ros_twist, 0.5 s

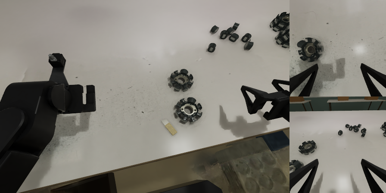R 441 -226 112, 93 1 -38, 0 -100 0, 99. L 524 302 82, 44 -3 -90, -12 -99 -3, 99. Camera 292 147 460, 47 -11 -88, -21 -98 1

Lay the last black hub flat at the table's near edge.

right_twist: {linear: {x: 0.000, y: 0.000, z: 0.000}, angular: {x: 0.00, y: 0.00, z: 0.00}}
right_gripper: {position: 0.099}
left_twist: {linear: {x: 0.033, y: 0.114, z: -0.005}, angular: {x: 0.01, y: -0.01, z: 0.22}}
left_gripper: {position: 0.100}
